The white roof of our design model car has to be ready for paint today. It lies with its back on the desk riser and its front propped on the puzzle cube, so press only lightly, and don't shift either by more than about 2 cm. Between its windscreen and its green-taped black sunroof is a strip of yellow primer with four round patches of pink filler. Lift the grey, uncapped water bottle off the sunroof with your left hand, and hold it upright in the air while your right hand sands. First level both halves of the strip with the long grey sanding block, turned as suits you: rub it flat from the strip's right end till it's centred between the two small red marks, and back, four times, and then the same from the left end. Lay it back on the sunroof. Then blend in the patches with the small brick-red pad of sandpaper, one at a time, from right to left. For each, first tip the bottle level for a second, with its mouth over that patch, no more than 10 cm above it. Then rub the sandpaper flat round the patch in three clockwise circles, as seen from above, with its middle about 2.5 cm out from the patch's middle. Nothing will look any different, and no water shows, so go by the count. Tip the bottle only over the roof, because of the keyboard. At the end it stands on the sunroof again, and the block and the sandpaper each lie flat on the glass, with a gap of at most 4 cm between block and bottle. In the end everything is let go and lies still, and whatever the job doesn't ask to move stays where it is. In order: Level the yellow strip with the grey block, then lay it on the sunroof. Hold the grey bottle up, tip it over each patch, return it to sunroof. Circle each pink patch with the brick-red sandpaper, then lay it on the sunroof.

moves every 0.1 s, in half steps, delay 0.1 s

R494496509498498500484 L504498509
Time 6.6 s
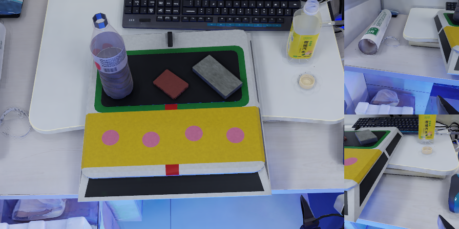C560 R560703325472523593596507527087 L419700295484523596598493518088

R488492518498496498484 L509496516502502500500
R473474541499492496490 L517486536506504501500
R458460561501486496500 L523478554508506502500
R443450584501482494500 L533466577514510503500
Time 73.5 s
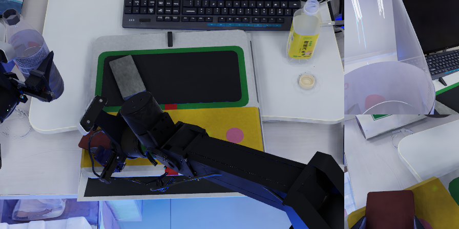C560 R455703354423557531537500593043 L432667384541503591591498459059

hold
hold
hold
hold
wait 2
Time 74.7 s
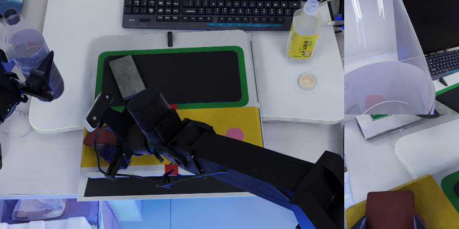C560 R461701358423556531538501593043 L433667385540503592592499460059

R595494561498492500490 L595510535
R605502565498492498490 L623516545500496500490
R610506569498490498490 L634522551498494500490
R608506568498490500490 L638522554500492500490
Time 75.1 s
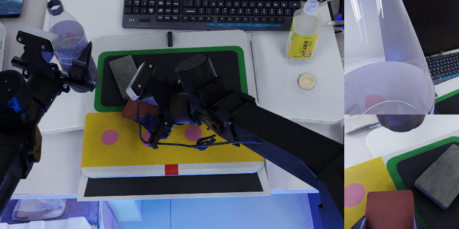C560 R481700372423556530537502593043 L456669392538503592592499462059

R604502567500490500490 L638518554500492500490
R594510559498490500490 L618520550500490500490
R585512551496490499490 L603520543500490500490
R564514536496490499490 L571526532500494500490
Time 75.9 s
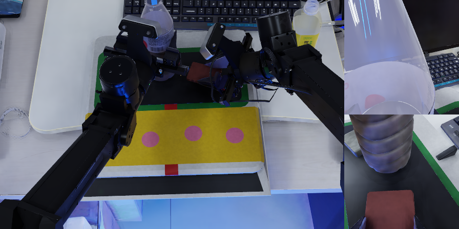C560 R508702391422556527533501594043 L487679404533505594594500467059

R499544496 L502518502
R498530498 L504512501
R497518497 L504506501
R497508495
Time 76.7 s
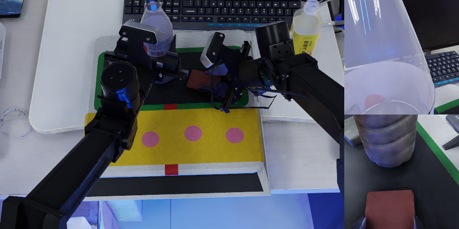C560 R508707390421555525532502595043 L487682404533504594594500467059

R498504498
hold
hold
hold
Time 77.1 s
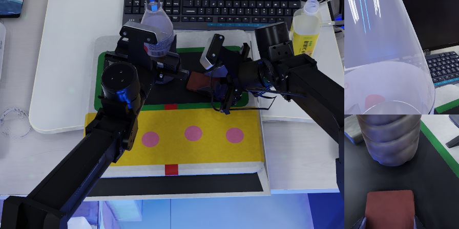C560 R507708390421556524531503595043 L487682404533503594594500467059

hold
R500500500500500500526 L500500500500498500530
R500500500500500500526 L500500500500498500530
R500500500500500500521 L500502500498498500524
R500500500500500500505 L498526500489500504506
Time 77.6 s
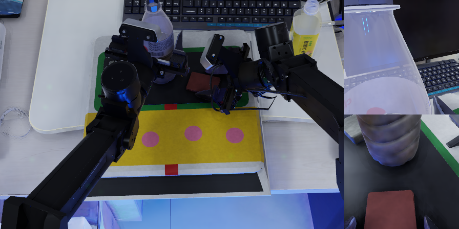C560 R507708390421556524531503595067 L487678404533499595595500467086

L496530501489500504500
L498520500493500503500
L498512500
R500492500 L496508489
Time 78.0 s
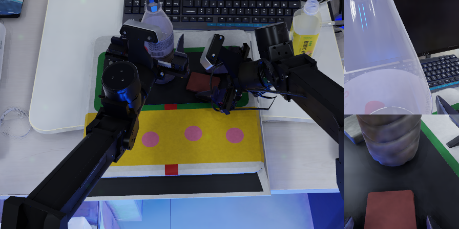C560 R507708390421556524531503595067 L487681403533503595595500467087

R500482500 L492506478
R502466498 L485498458
R503454495 L480492442
R510448480 L476488431
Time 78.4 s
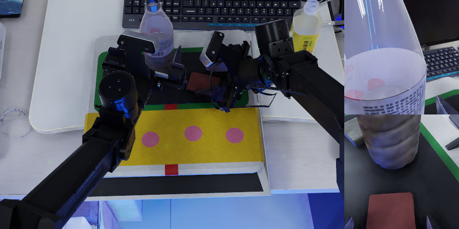C560 R507704390421556524531504595067 L485683396532505594595500467087

R519448467 L475490427
R526466456 L479490436
R530484453 L483492447
R524494464 L489494467
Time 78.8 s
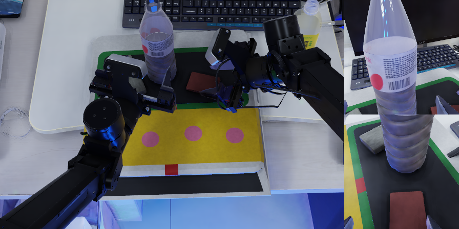C560 R512698381421556523531504595067 L480681382532503595595500468087

R515494477 L495496485
R508492490 L499498494
R503492495
R502494498
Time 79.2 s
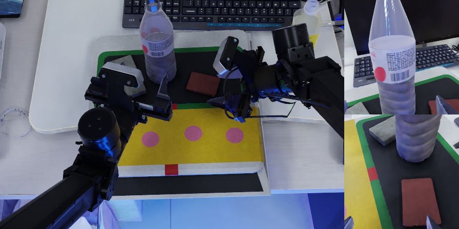C560 R513698379421556523531504595067 L479681381532503595595500468087

R502494500
R500494500
R500494500
R500494500
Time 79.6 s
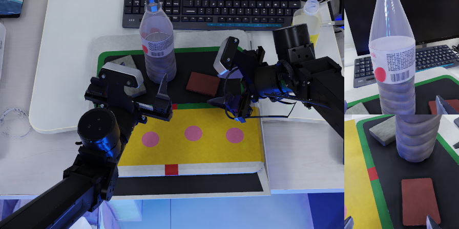C560 R513697379420556524530503595067 L479681381532502595595500468087

hold
hold
hold
hold
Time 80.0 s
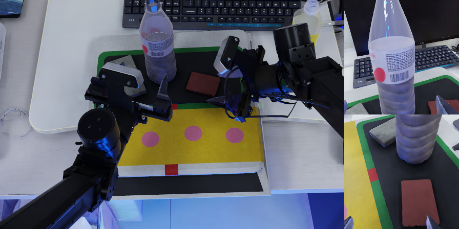C560 R513697379420556524530503595067 L479681381533502595595500467087

hold
hold
hold
hold
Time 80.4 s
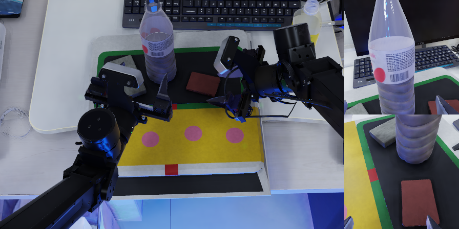C560 R513697379420555524530503595067 L479681381533502595595500467087

hold
hold
hold
hold
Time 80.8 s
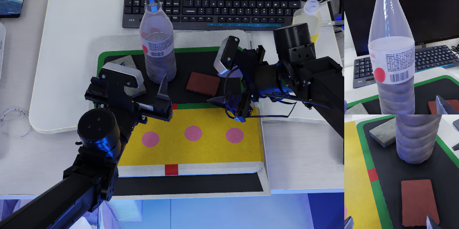C560 R513697379420555524530503595067 L479681381533502594595500467087

hold
hold
hold
hold
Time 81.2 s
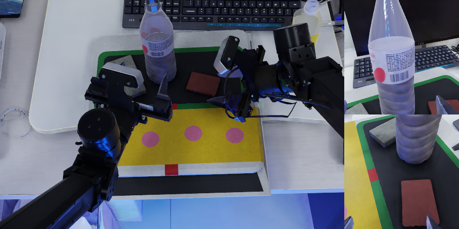C560 R513697379420555524530503595067 L479681381533502594595500467087

done
